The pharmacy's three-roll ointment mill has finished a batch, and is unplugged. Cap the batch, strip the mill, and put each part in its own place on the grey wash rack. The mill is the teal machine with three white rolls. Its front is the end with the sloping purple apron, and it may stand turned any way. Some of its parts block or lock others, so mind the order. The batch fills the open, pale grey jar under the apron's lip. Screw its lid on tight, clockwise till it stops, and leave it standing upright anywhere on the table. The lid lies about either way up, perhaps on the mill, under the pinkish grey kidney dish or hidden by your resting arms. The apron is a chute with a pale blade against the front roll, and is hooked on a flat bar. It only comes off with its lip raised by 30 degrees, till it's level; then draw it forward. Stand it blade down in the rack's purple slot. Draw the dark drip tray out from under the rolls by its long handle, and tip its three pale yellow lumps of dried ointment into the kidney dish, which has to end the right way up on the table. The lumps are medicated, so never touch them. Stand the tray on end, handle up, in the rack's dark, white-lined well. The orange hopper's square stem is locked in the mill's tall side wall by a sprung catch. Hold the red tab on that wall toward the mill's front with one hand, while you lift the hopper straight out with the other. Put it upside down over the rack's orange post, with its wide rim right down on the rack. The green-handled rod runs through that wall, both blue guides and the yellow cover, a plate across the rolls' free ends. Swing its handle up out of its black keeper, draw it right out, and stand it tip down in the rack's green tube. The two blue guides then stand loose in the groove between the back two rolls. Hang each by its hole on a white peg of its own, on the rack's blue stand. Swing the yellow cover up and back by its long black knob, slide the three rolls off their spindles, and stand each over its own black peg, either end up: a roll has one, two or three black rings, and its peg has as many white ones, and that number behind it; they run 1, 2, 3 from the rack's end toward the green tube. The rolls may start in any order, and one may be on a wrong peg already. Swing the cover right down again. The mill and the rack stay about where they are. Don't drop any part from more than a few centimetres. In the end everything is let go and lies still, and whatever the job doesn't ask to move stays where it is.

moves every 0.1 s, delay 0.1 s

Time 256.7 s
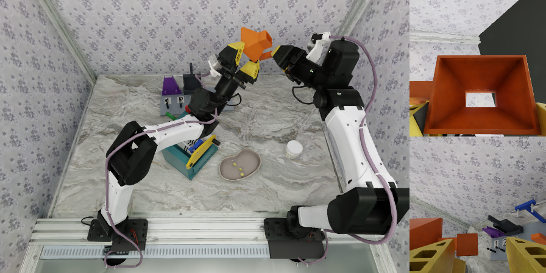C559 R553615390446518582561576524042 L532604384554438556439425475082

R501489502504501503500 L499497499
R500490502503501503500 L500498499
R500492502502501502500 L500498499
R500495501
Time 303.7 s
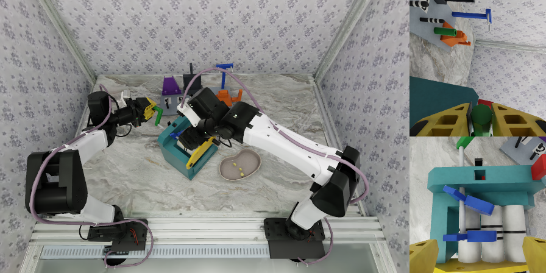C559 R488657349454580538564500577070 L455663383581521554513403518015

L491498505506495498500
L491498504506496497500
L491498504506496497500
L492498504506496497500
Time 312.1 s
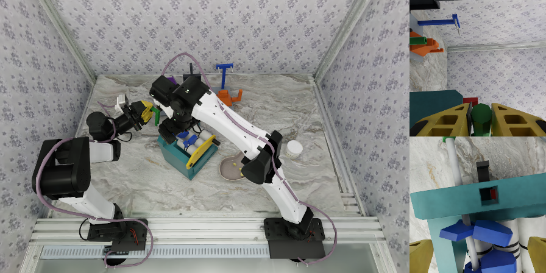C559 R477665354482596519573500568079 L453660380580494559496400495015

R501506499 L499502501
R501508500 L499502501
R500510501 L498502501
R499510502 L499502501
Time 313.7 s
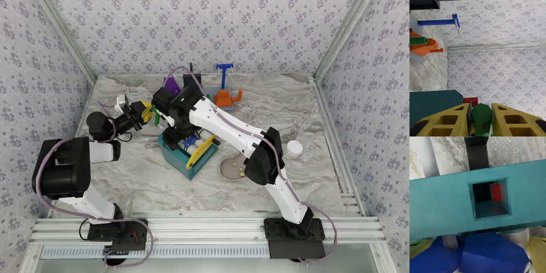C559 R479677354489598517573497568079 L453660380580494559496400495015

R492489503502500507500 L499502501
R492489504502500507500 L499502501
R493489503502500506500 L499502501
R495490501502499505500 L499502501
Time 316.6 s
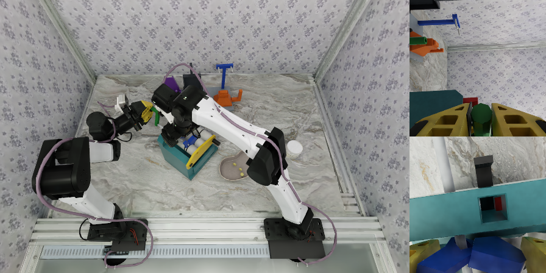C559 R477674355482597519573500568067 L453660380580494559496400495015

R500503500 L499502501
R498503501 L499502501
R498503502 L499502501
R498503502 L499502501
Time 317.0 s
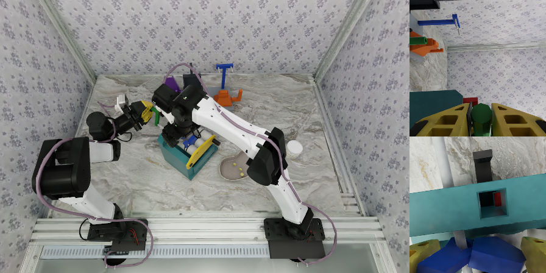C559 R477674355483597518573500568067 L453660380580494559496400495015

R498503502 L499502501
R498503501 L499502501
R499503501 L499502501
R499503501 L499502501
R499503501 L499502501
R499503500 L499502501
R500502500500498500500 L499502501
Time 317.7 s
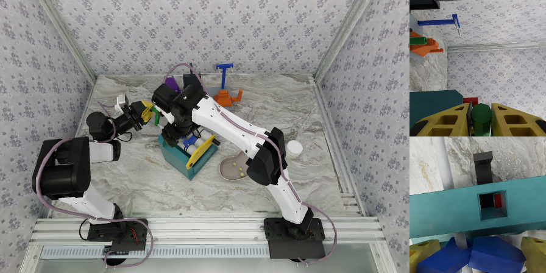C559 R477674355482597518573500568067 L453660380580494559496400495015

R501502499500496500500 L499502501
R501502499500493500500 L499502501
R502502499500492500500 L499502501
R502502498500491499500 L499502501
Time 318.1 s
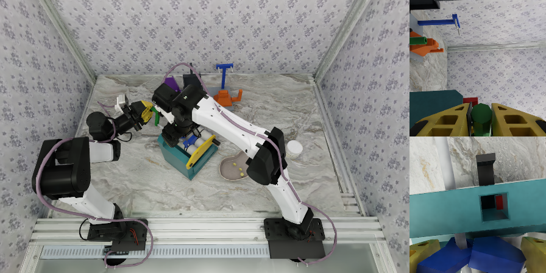C559 R477674355482597517570500572067 L453660380580494559496400495015

R502502498500491500500 L499502501
R503502498500491500500 L499502501
R503502498500490500500 L499502501
R503501498501490500500 L499502501
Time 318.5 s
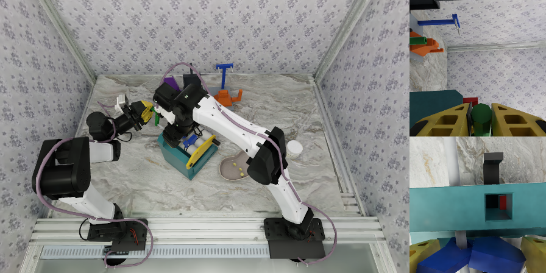C559 R477674355481597516565500576067 L453660380580494559496400495015

R503501498501490500500 L499502501
R503501498501491500500 L499502501
R503501498500491500500 L499502501
R503501498500490500500 L498502501
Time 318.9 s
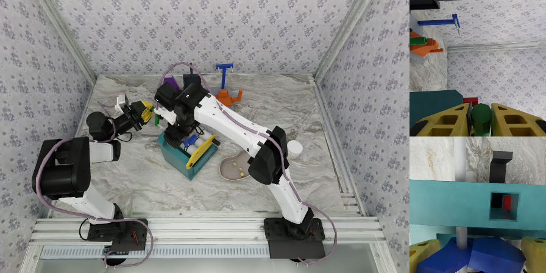C559 R478674355479597514558500581067 L453660380580494559496400495015

R503501498500490500500 L499502501
R503500498501493500500 L499502501
R502500498501495500500 L499502501
R502500498 L499502501
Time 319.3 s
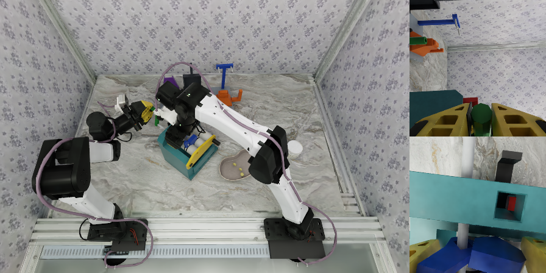C559 R478674355478597512552501585067 L453660380580494559496400495015

R502500498 L499502501
R502500499 L499502501
R502500499 L499502501
R502500499 L499502501
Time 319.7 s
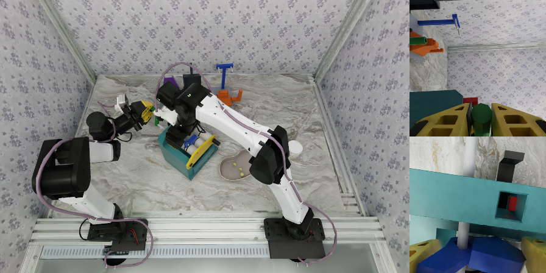C559 R478674355478597513550500586067 L453660380580494559496400495015

R502500499 L499502501
R502500499 L499502501
R502500499 L499502501
R502500499 L499502501
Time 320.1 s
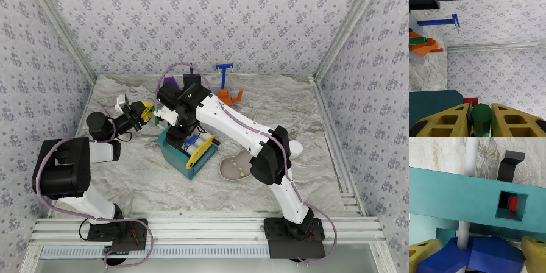C559 R478674355477597513550500587067 L453660380580494559496400495015

R502500499 L499502501
R502500499 L499502501
R502500499 L495503506498498501490
R502500499 L492504511498498502490
L492504511498498502486
L493503511499498502486
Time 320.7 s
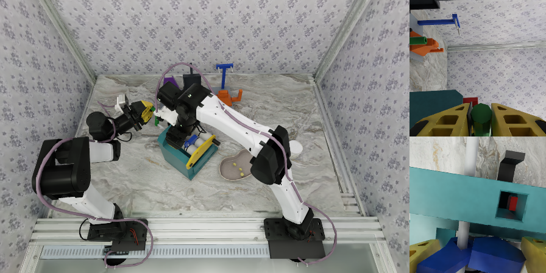C559 R478674355477597513550500587067 L453660380581494559496400496015

L489502513499496503486
L486501515499494504490
L482501518499493505490
L480500519500492505490
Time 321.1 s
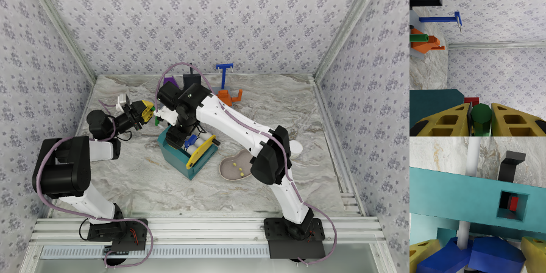C559 R478674354477596513550500587067 L454661381582496557496400499015

L478500520500491506490
L476500521500490506490
L473500523500489507490
L472500523501488507490
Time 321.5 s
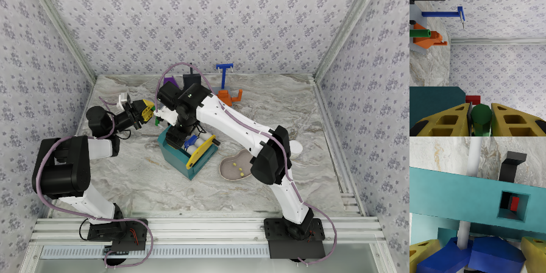C559 R478674354477596513550501587067 L454661381584499554498400501015

L471500525500486507490
L469500526500485507490
L469500526501484507490
L469500525502483506490
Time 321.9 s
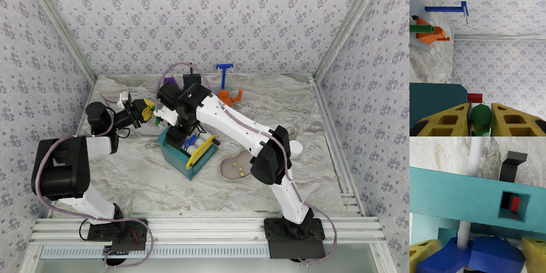C559 R478674354477596512550501587067 L455661381586502551500400504015

L468500525502483506490
L468499525503482505490
L468499525503482505490
L468499525503482505490
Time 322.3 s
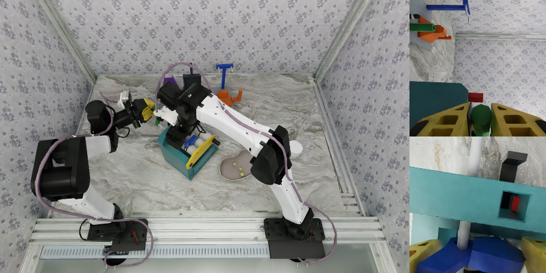C559 R478674354477596512550501587067 L455661382587503550501400505015

L468499525503482505490
L468499525503482505490
L468499525503482505490
L468499525503482505490
L468499525503482505490
L468499525503482505490
L468499525503482505490
L500500500500500500490
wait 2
L498501502
R500500500500500500514 L498501502
R500500500500500500509 L498501502
L498501502
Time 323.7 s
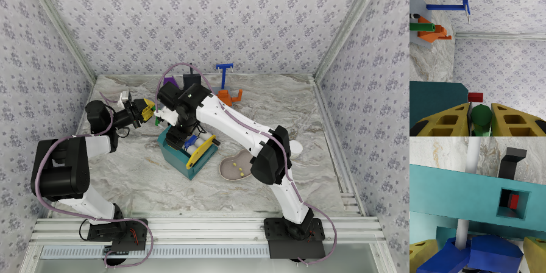C559 R480675354480597512550500587078 L455661381587503550501400505015

R494497500 L498501502
R492496500501499503500 L498501502
R493496500500499503500 L498501502
R494496499 L498501502
R494496500 L498501502
R494496500 L498501502
R494497500 L498501502
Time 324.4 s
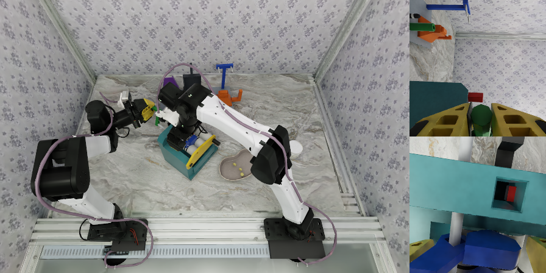C559 R480675354480597512550500586076 L455661381587503550500400505015

R496499500 L498501502
R497502499 L498501502
R497502499 L498501502
R498502499 L498501502
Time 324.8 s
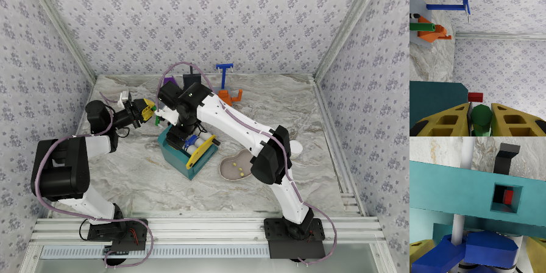C559 R479674355478597513550500586076 L454661381587503550500400505015

R499502500 L498501502
R499503500 L498501502
R499503500 L498501502
R499503501 L498501502
R500503501 L498501502
R500502501 L498501502
R499502501 L498501502
R499502500 L498501502
L498501502
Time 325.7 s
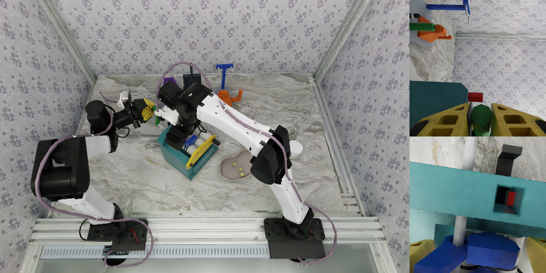C559 R479675354478597512550501587076 L454661381587503550500400505015

L498501502
L498501502
L498501502
L500499501501499502490
L501498500502499503490
L502496500503500504490
L503495500504500505490
L503495500504500505490
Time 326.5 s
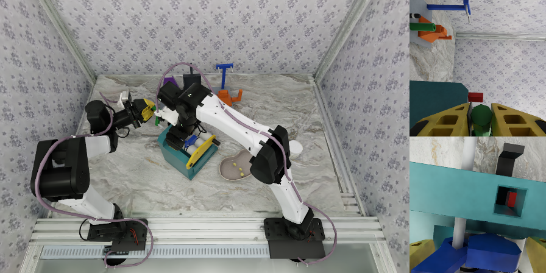C559 R479675354479597512550501587076 L454661381586503550501400506015

L503494500505500505490
L499494503505499505490
L497494505505498505490
L496494505506498505490
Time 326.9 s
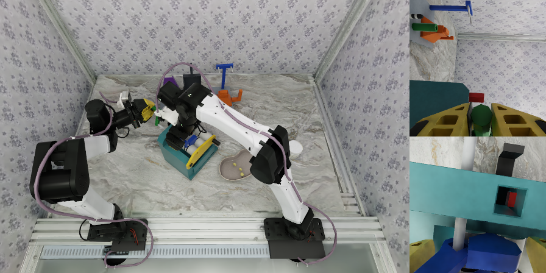C559 R479675354479597512550501587076 L454662381586505550502400507015

L494493507506497506490
L492493509506497506490
L491493510506497506490
L490493511506496507490
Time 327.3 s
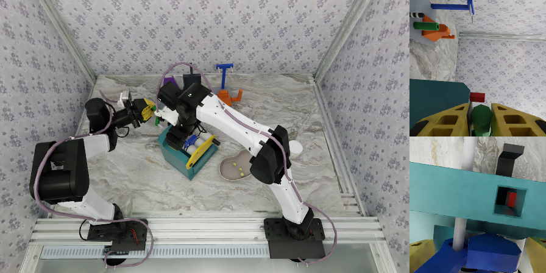C559 R479675354479597512550501587076 L455662382587506549503400508015

L488493513506495507490
L487493512506495507490
L487493512507494506490
L487492512507493506490
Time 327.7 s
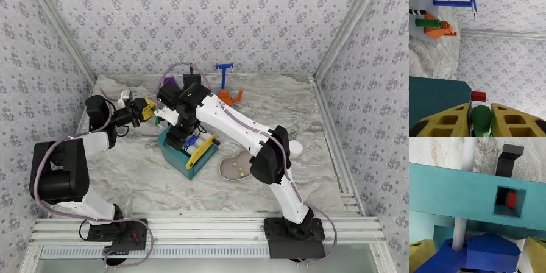C559 R479675355478597512550500587076 L455662382588508547504401510015

L487492512508493505490
L487492512508493505490
L487492512508493505490
L487492512508493505490
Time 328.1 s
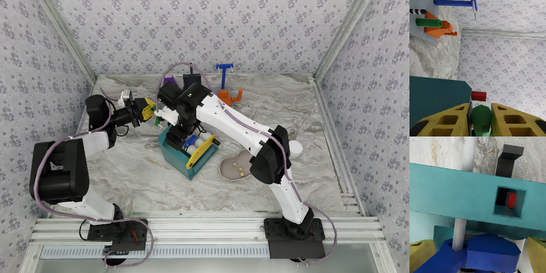C559 R479675355478597512550500587076 L455662382588509547504401510015

L487493512508493505490
L487492512508493505490
L487492512508493505490
L487492512508493505490
L487492512508493505490
L487492512508493505490
R504486498 L487492512508493505490
R507473496 L487492512508493505490
R508466491501500499500 L487492512508493505490
R511471484500500496500 L487492512508493505490
R515485474504502492500 L487492512508493505490
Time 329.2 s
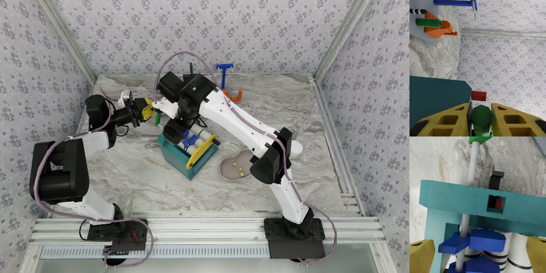C559 R478661355471594518550499587076 L455662382588509547504401510015

R515491465509503490500 L487492512508493505490
R519491460516504489500 L487492512508493505490
R520476466524505495500 L487492512508493505490
R526472479530506499500 L487492512508493505490
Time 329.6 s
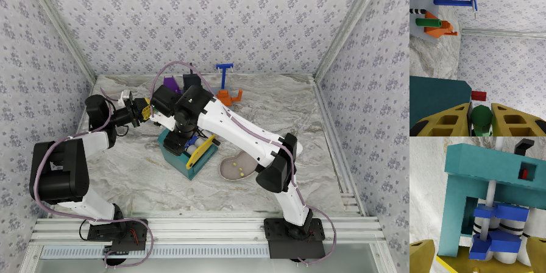C559 R481662341483595524547486587076 L455662382588509547504401510015

R530476488532508501500 L487492512508493505490
R531486493533508500500 L487492512508493505490
R529493495533507500500 L487492512508493505490
R527498496533507500500 L487492512508493505490
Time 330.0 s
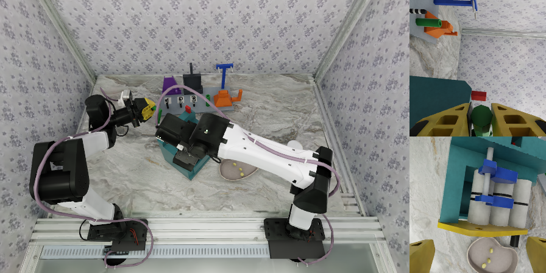C559 R489659334485587546547465581076 L455662382588509547504401510015

R527500497534507500500 L487492512508493505490
R524502498534507501500 L487492512508493505490
R521505498535507502500 L487492512508493505490
R515508500534507503500 L487492512508493505490
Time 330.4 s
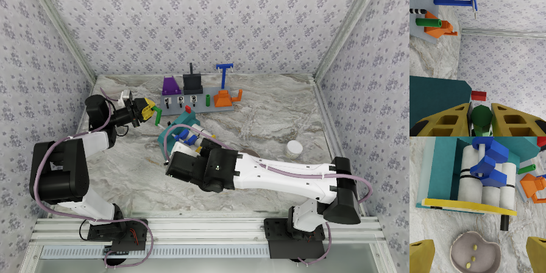C559 R497664329490572568543441568076 L455662382588509547504401510015

R511509502532507504500 L487492512508493505490
R507503505527507505500 L487492512508493505490
R504500506523507506500 L487492512508493505490
R501500507520506505500 L487492512508493505490
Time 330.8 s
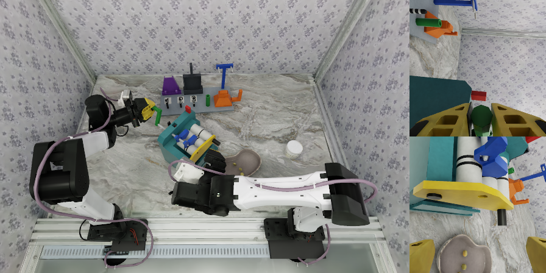C559 R499670327491552585544425550076 L455662382588509547504401510015

R501506505517506503500 L487492512508493505490
R502510504514505500500 L487492512508493505490
R503510503513504499500 L487492512508493505490
R504508502512504499500 L487492512508493505490
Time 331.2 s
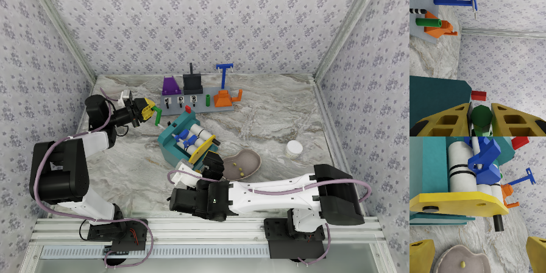C559 R498672328492543590547422541076 L455662382588509547504401510015

R504508502512503499500 L487492512508493505490
R504509501511503499500 L487492512508493505490
R506508501510503498500 L487492512508493505490
R506505501508503498500 L487492512508493505490
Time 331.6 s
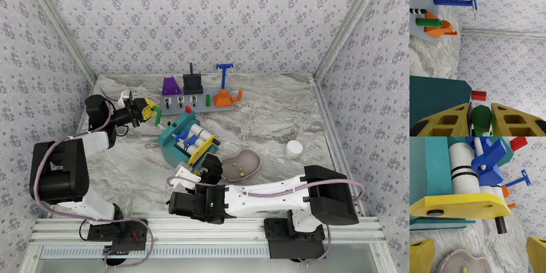C559 R497674329493537593549420536076 L455662382588509547504401510015

R507502501507502498500 L487492512508493505490
R508502500506502498500 L487492512508493505490
R508502500506502497500 L487492512508493505490
R509502500506502497500 L487492512508493505490
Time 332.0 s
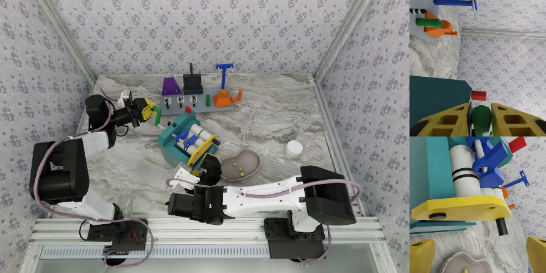C559 R496674329493535593549420534076 L455662382588509547504401510015

R508502500505502497500 L487492512508493505490
R505502501503502498500 L487492512508493505490
R502501501 L487492512508493505490
L487492512508493505490
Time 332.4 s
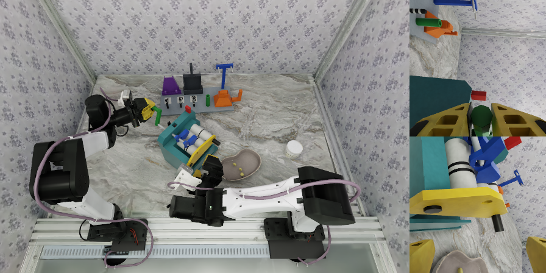C559 R498675329495532595548418530076 L455662382588509547504401510015

L487492512508493505490
L487492512508493505490
L487492512508493505490
L487492512508493505490
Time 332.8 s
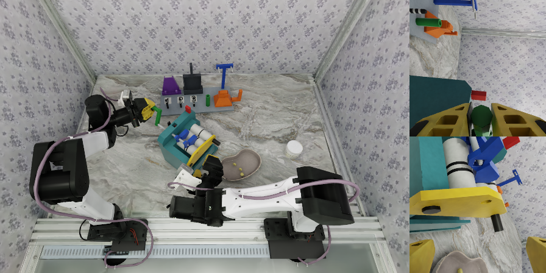C559 R498675329496531595549418529076 L455662382588509547504401510015

L495494506506496505490
L501494501504499505490
L504495498503500505490
L505496499501500507490
L505497501500500508490
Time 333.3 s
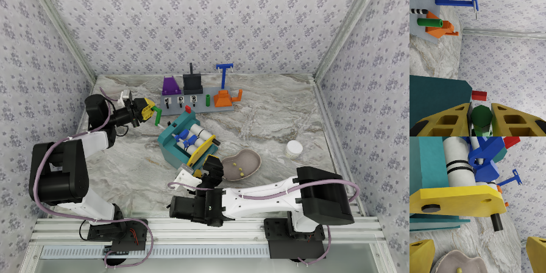C559 R498675329496531595548417529076 L455662382588510547506401511015

L506499503496500510490
L506500504494500512490
L507501504492500515490
L507502504490499516490
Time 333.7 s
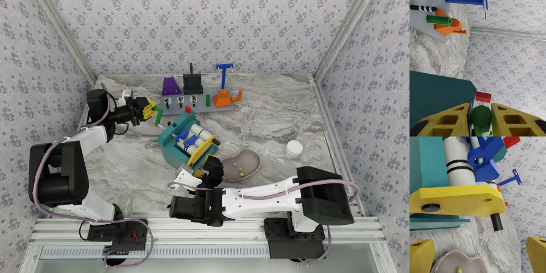C559 R498675329496531595548417529076 L456663383588520544513403520015

L507503504489499517490
L507504504488499517490
L507504504488500517490
L506504504489500517490
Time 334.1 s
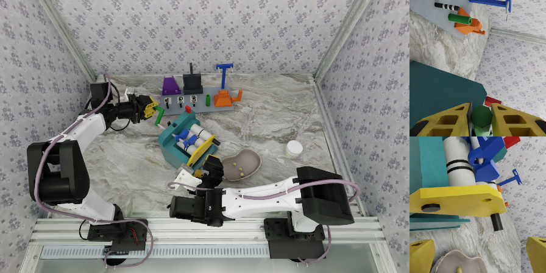C559 R498675329496531595548417529076 L457665384584535540523408532015

L505502503492500515490
L504500502495500512490
L503498502498500510490
L503497502501500508490
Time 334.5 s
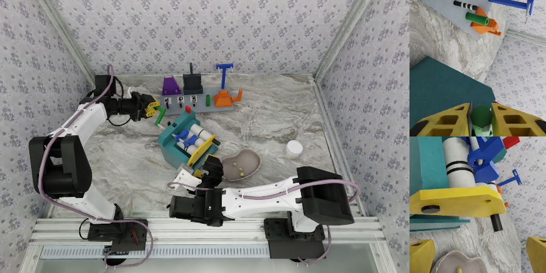C559 R498674329496531595548417529076 L457667385581547536531415542015

L503496502502500507490
L504495501503500506490
L504495502503500506490
L502495502503500506490
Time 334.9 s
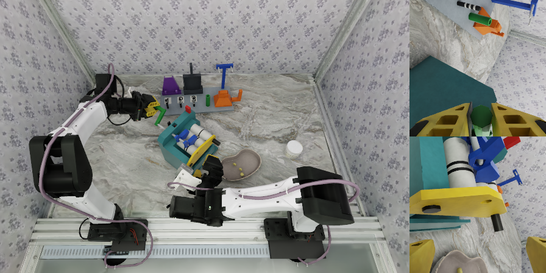C559 R498675329496532595548418530076 L457667385580549535533416544015

L502495502504500505490
L502495502504501503490
L502496502504501502490
L502496502504501502490
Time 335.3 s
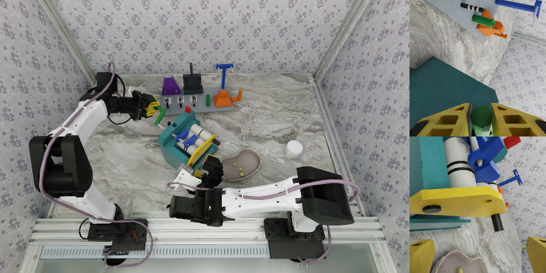C559 R498675329496532595548418530076 L457667385578552535535417544015

L501496501504501501490
L501497501503501501490
L501498501
L500498501
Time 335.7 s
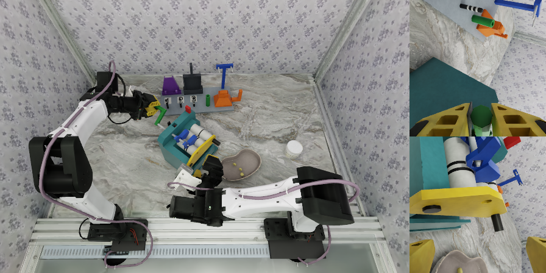C559 R498675329496532595548418530076 L458667385578552535536417542015

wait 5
L496498504502499500490
L492498506503498501490
L489498509503498501490
L487498511503498501490
L489498510503498501490
L487500511
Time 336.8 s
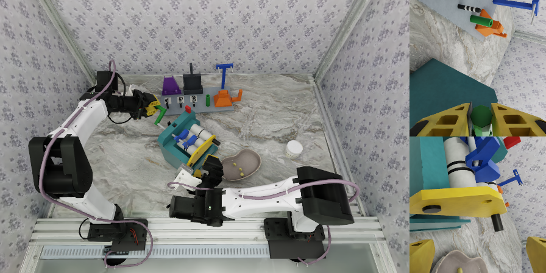C559 R498675329496532595548418530076 L458666385578552536538416540015

L485501512
L483501513
L481503515499497500490
L479503516499497499490
